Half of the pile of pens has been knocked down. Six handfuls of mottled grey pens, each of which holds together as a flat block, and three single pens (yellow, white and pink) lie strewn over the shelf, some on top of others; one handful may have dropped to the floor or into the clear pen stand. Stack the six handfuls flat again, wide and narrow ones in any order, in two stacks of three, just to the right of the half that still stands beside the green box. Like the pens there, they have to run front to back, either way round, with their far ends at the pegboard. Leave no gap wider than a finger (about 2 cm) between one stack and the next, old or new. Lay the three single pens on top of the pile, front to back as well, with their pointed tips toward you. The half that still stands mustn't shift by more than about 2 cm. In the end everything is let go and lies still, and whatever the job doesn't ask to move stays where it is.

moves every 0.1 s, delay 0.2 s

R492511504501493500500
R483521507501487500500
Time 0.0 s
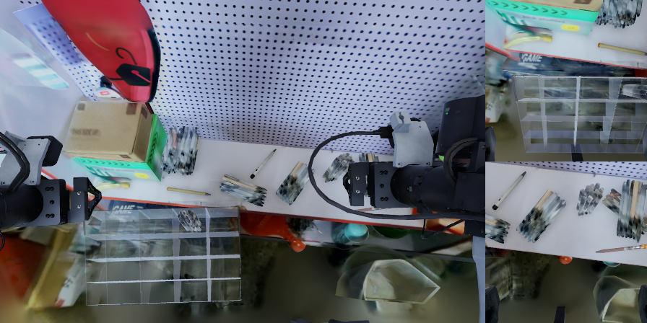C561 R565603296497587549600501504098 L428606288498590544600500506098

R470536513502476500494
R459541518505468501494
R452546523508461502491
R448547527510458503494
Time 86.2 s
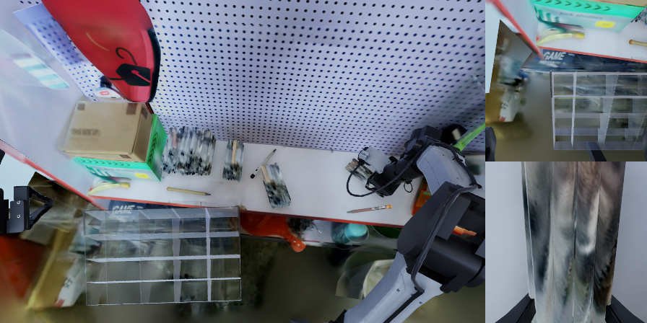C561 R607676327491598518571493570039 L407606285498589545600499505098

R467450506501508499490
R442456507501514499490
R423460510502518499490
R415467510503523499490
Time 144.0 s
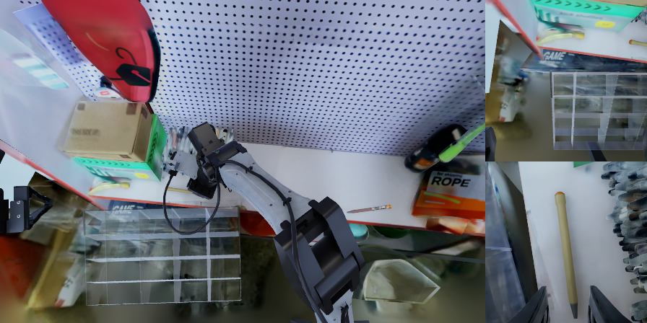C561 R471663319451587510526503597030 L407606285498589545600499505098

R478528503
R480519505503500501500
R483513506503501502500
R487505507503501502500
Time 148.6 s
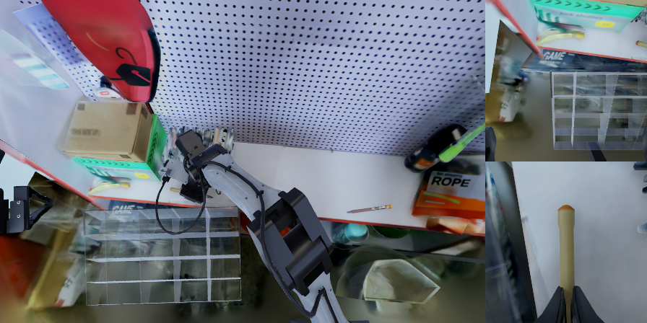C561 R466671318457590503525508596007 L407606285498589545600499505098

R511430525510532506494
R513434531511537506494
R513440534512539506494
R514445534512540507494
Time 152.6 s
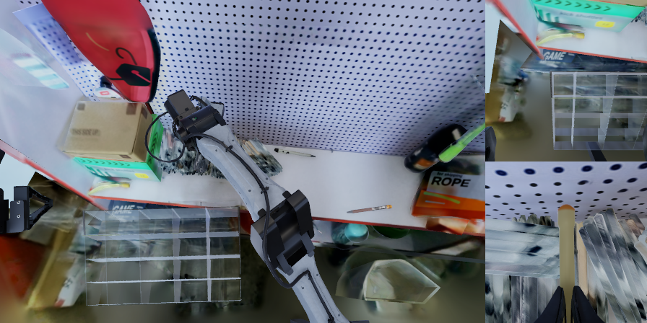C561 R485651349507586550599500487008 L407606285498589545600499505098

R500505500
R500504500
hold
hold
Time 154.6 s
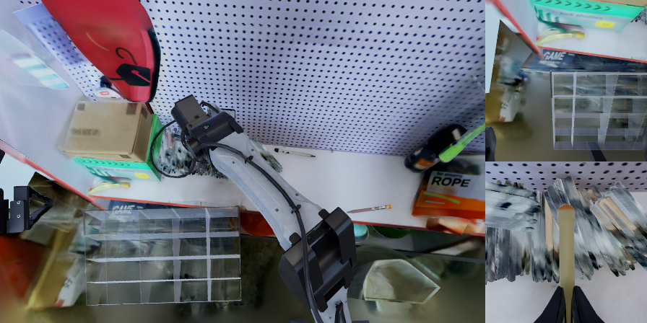C561 R497641334509588547599496489008 L407606285498589545600499505098

R574486488506498504494
R574488491507497504494
R570494493507496504494
R568499494506495503494
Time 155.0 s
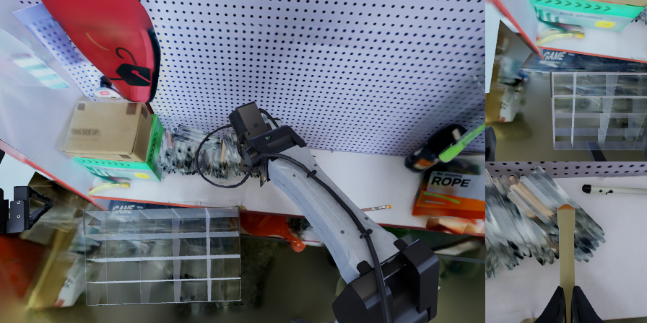C561 R524642327511589544599496485008 L407606285498589545600499505098

R562506496506494503494
R558511497506493502494
R554515499506493502494
R551516502507492502494
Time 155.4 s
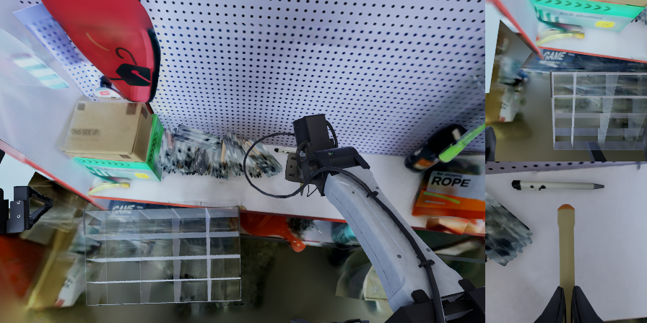C561 R549648323510589544598497483008 L407606285498589545600499505098

R542519504508492502494
R534522506509493501494
R519525508508493501494
R509527510507494501494
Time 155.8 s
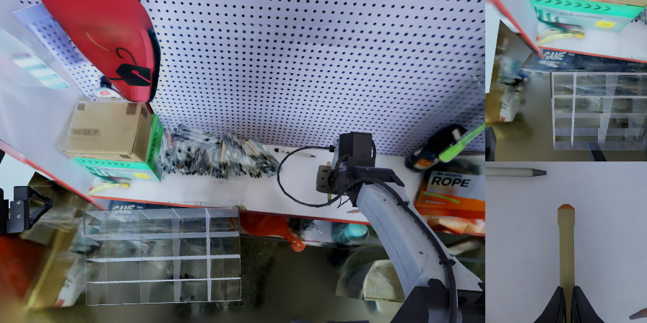C561 R568658321509590543599498483008 L407606285498589545600499505098

R502524510506495501494
R500518509506496500494
R500506509506497500494
R500498508506498500494
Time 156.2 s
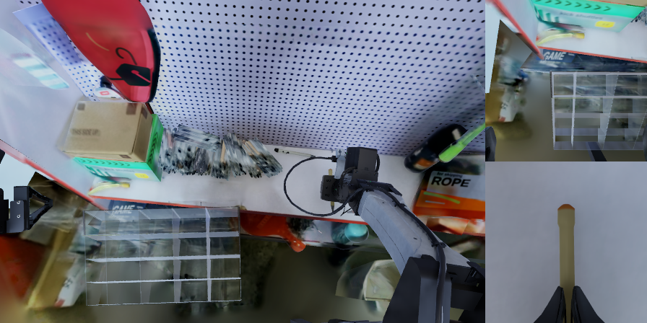C561 R572669320507589545599499487008 L407606285498589545600499505098

R500494506505499501494
R499495504503499501494
R499496501
R499496501
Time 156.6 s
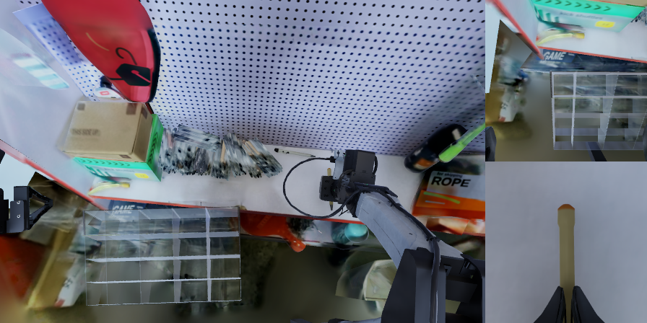C561 R572671322507588548599498488008 L407606285498589545600499505098

R499496501
R500497501
R500497500
R500497500
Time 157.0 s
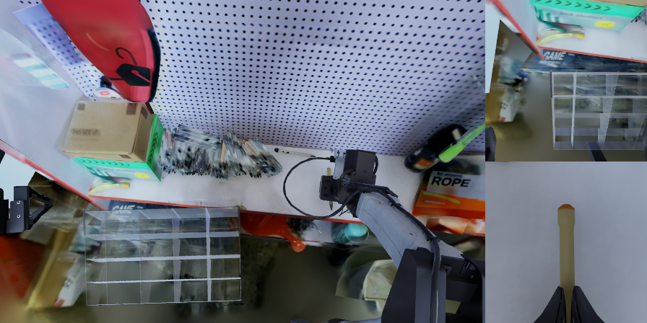C561 R572671323506587548599499489008 L407606285498589545600499505098

R500497500
R500497500
R500497500
R500497500
R500497501
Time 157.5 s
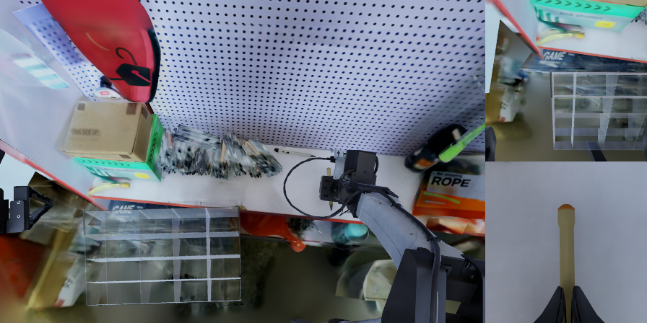C561 R572671322506587548599500489008 L407606285498589545600499505098

hold
hold
hold
R500504500
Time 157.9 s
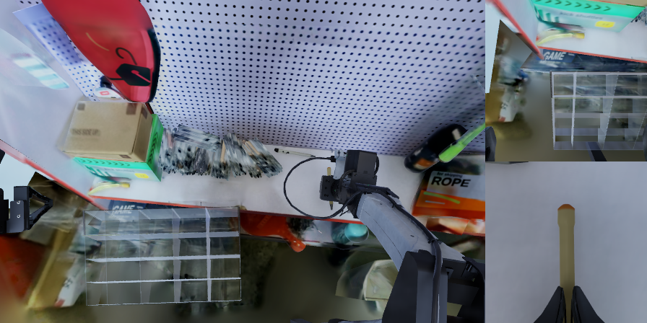C561 R572670322506587549599500489008 L407606285498589545600499505098

R500508500
R500512500
R500515500
R500517500
R500518500
R500519499
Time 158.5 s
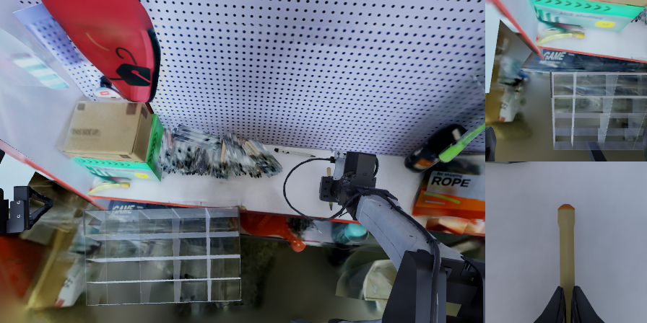C561 R572671323506586551599499489008 L407606285498589545600499505098

R500519499
R500516499498500500520
R500513499498500500520
R500512498498500501515
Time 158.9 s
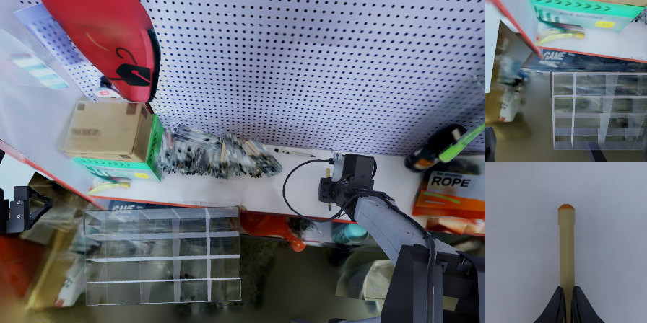C561 R572673323506586551599499489009 L407606285498589545600499505098

R500511498
R500512497
R500512497497500500500
R499500493497500500500
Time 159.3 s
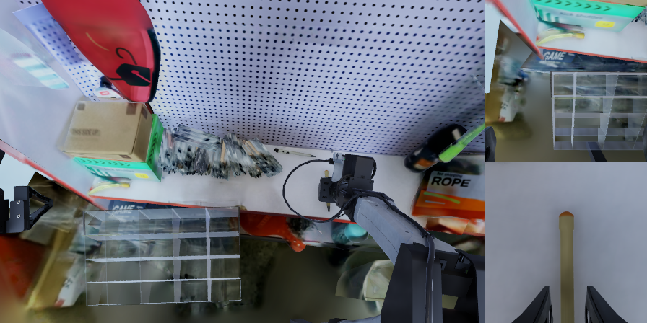C561 R572673323506585552599500489026 L407606285498589545600499505098

R499485491
R497466488
R495449486
R477441494504495500506
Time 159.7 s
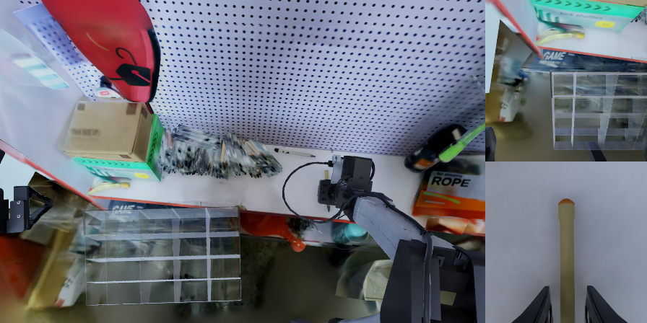C561 R572675321506587549599500489026 L407606285498589545600499505098

R461441502505491499506
R440448508505487500511
R430452510505485500508
R428456513507484501512
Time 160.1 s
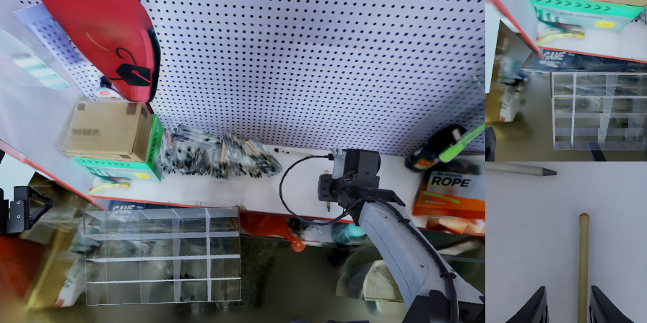C561 R564659320502585553600500496033 L407606285498589545600499505098

R430458516508483501508
R431463521510480501512
R430470525510477502508
R428483528509472502512
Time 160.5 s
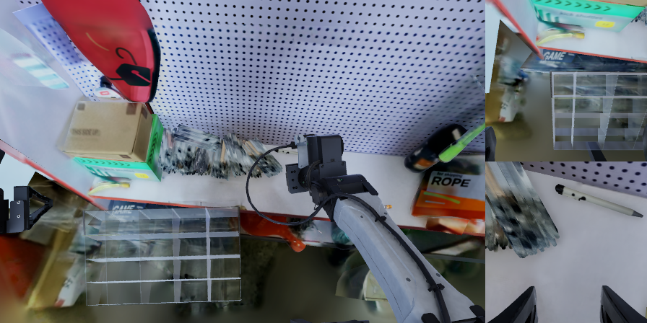C561 R540648325489581558598500519047 L407606285498589545600499505098

R426488530510468503508
R425489532511466504510
R424486533512464506507
R427488533512466507507
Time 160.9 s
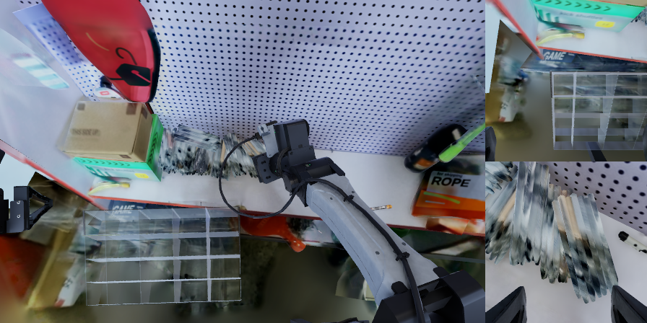C561 R519646333472577557590500545062 L407606285498589545600499505098

R431491532511468507500
R438497529510472507500
R442500527508475506500
R449503524507478506500
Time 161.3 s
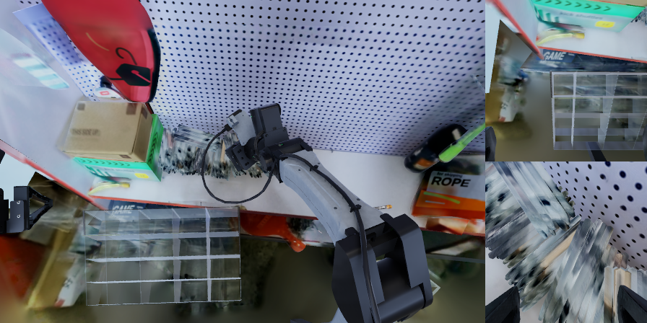C561 R499648344451572550572500570069 L407606285498589545600499505098

R454503522506481506500
R463501515505484505500
R469499511504487504500
R478495505503491503500
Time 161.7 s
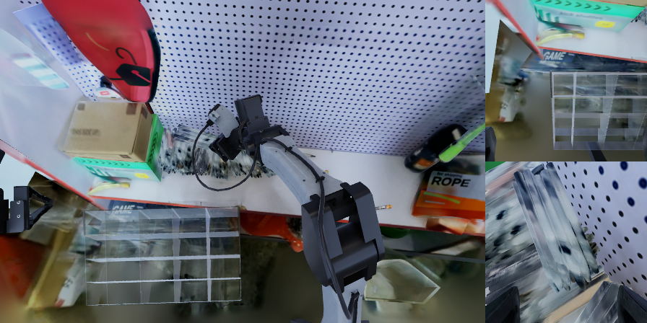C561 R486653353439567543557499582069 L407606285498589545600499505098

R484493500502494503500
R488493497501496502500
R489494497500496502500
R490494498501497501500
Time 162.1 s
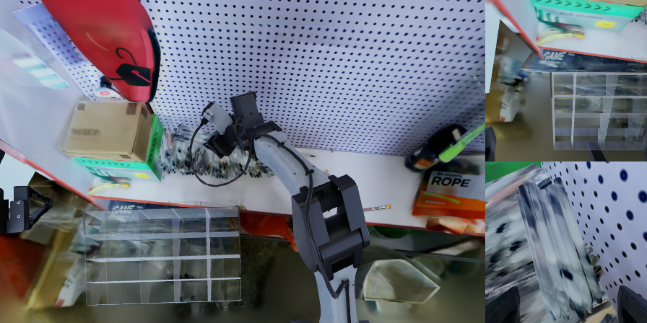C561 R482653355435565540551498586069 L407606285498589545600499505098

R490494498500497501500
R492496498
R495499498
R499502498
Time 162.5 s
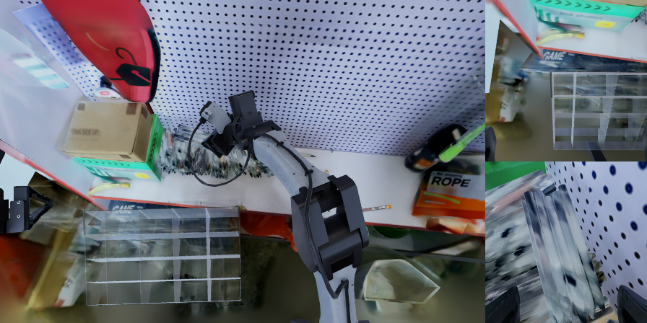C561 R481652355434564540550497587069 L407606285498589545600499505098

R501503499
hold
hold
hold
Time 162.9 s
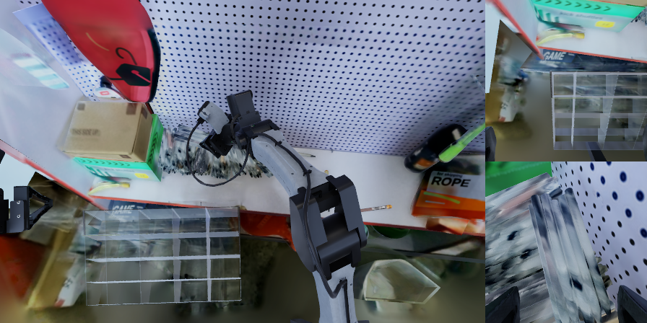C561 R480652354433564538549499587069 L407606285498589545600499505098

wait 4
R499505504
R497510508
R496515510
R496519510
R497516507
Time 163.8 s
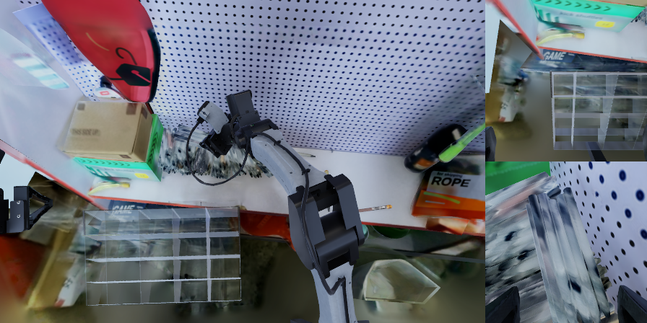C561 R479653356434564538549499587069 L407606285498589545600499505098

R497511506
R498503505503500501500
R498499505503500501500
R499499503
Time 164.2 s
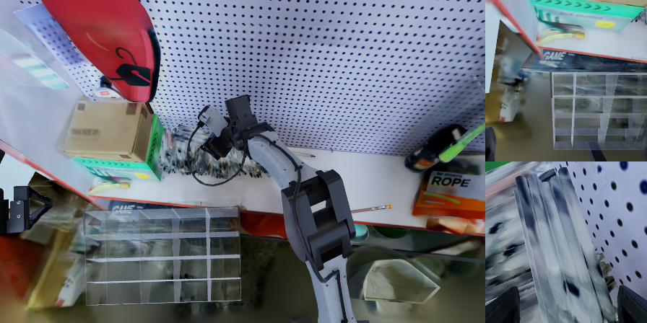C561 R479659357434566537549500587069 L407606285498589545600499505098

R499500502
R499500502
R499500502
hold
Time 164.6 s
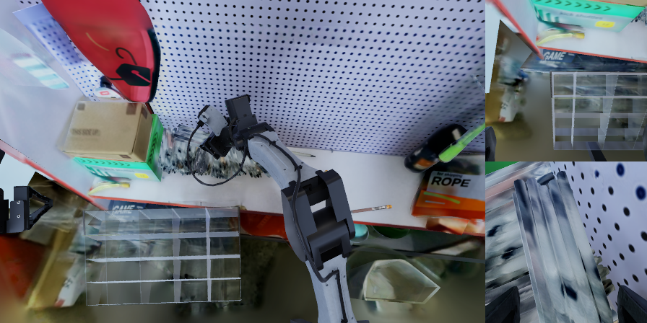C561 R478659357434565538549499587069 L407606285498589545600499505098

hold
R500502500
R500503500
R500503499
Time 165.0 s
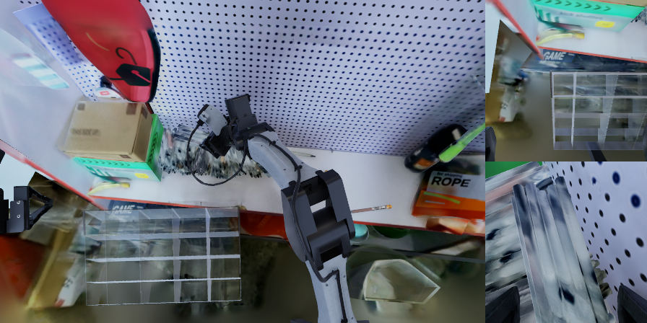C561 R478658358433564538549498587069 L407606285498589545600499505098

R501503499
hold
hold
hold
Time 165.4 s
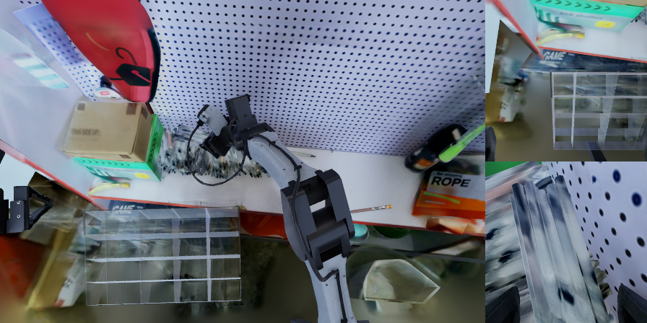C561 R478659358433564538549498587069 L407606285498589545600499505098

R501505500
R501509502
R501513502
R501517501
R501516500
R501514500
R502510500
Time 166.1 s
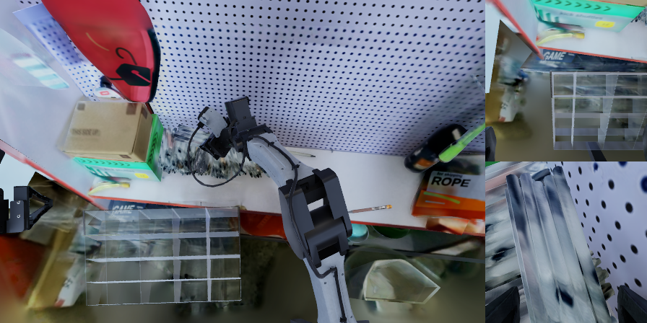C561 R478662359433564538548498588069 L407606285498589545600499505098

R502510499
R503510498
R503510498
R503510497
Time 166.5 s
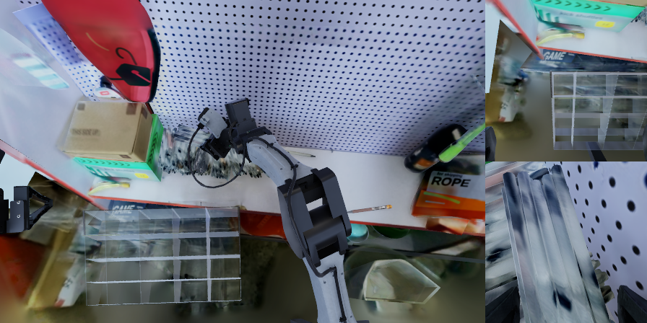C561 R478663359433563539548497588069 L407606285498589545600499505098

R503510497
R503509497
R503509497497501499500
R503509497497501499500
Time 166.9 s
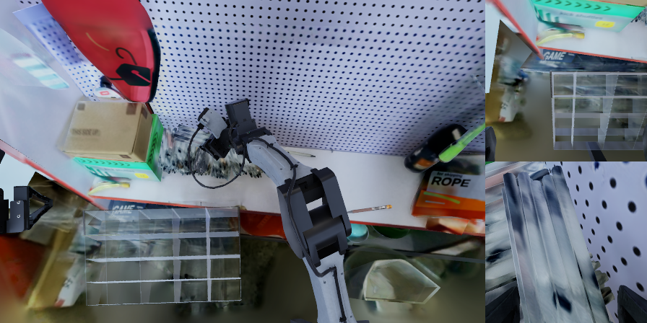C561 R477663359432562540548496588069 L407606285498589545600499505098

R503509497497501499500
R503508497497501499500
R503508497497501499500
R503508497497501499500
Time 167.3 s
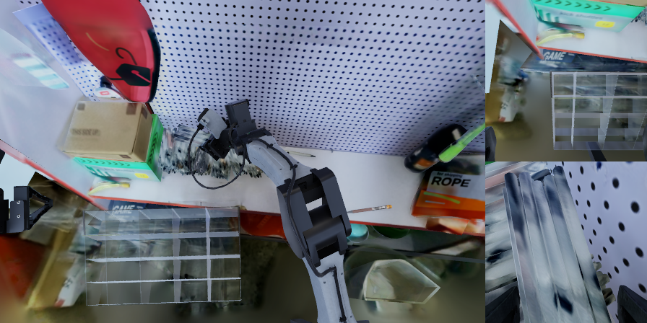C561 R477663359432562540548496588069 L407606285498589545600499505098

R502507497497501499500
R502506497497501499500
hold
hold
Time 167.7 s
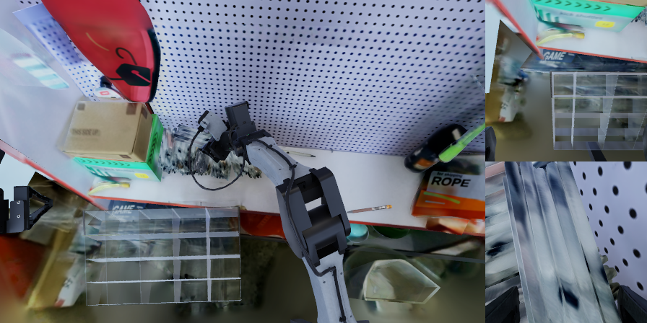C561 R477665358432563538548497588069 L407606285498589545600499505098

hold
R500499498500501499495
R500499496500500499495
R500499492500500500492
R501498491501500499494
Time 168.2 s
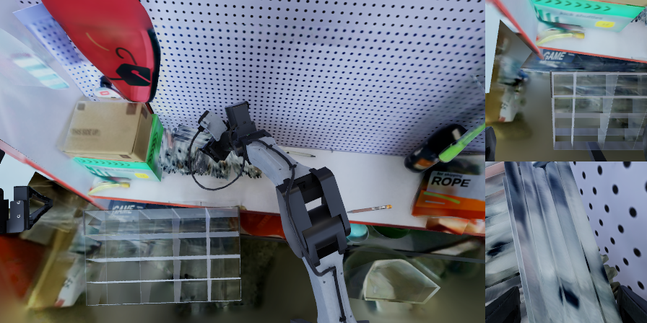C561 R477665358432563538548498588067 L407606285498589545600499505098

R501498489501501499493
R501498487
R501498485
R500498485
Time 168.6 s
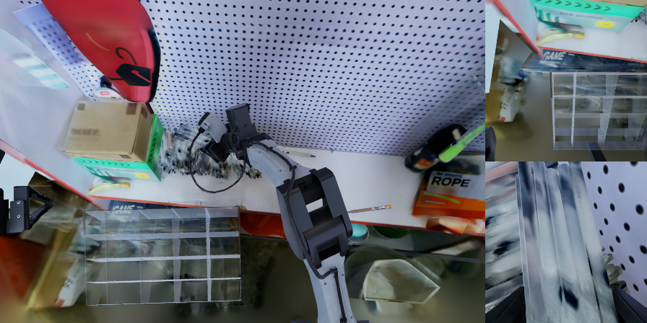C561 R477665357431561539548498588058 L407606285498589545600499505098

R499498488499499498460
R498498490499498498460
R499498493500499497460
R499498493500499497460
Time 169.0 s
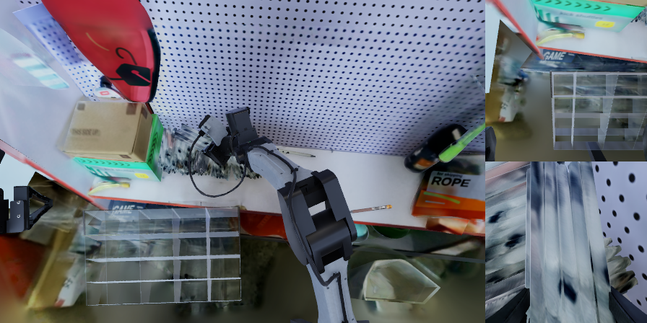C561 R478665354432561539549499587051 L407606285498589545600499505098

R499498494500499497460
R499498494
R499498494
R499498495
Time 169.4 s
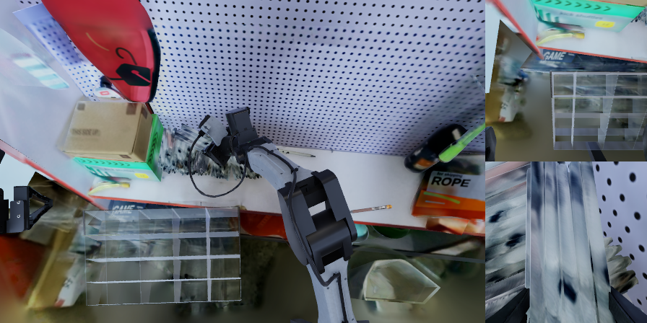C561 R478665354432562539549499587050 L407606285498589545600499505098

R499498495
R498498496
R498499497
R498499498
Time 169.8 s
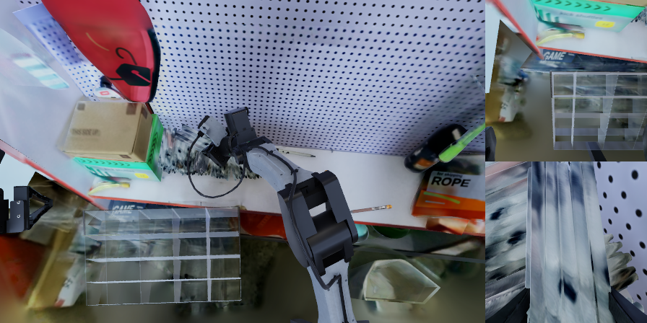C561 R478665354434564540550498586050 L407606285498589545600499505098

R498499499
R498499499
R498499499
R498499499
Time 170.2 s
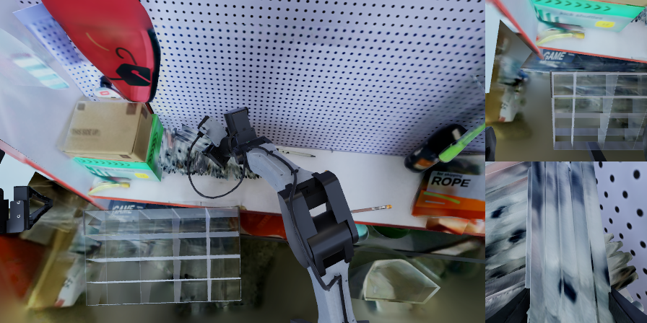C561 R478665353434564540550497587050 L407606285498589545600499505098

R498499499
R498499499
R498499499
R498499499
R498499499
R500495497
R501491495
R502485493
R503480493499500501490
R503471495500501501490
R503463498501502501490
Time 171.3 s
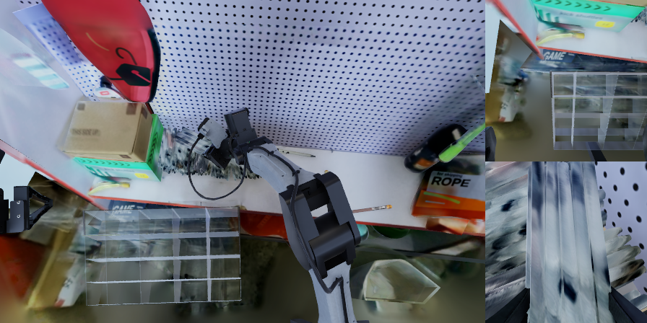C561 R479665351434566537548499587050 L407606285498589545600499505098

R502456500502504501490
R500448504504507501490
R497448507506514501490
R494448511509520501490
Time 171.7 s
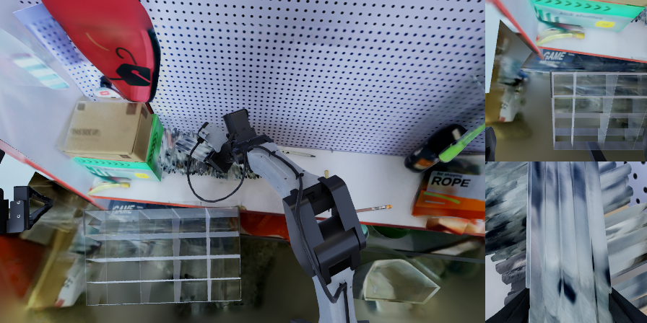C561 R480665344438573529548506588049 L407606285498589545600499505098

R492449514511526501490
R493451516512530502490
R492452521513533503490
R492454525513536505490
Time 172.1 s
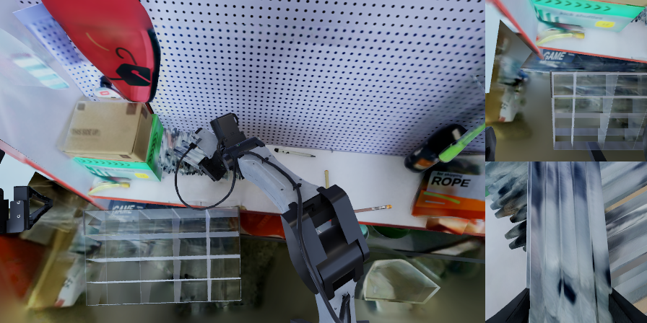C561 R478663336448580530557506582049 L407606285498589545600499505098

R491457527514537506490
R491458527514538506490
R490459528514538507490
R489460530514539508490
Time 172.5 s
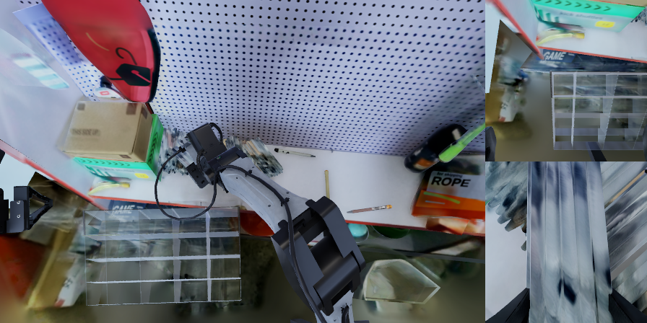C561 R474662332462583541574501567049 L407606285498589545600499505098

R488462534514538509490
R486466537515537509490
R487470536514536509490
R487471534514535509490
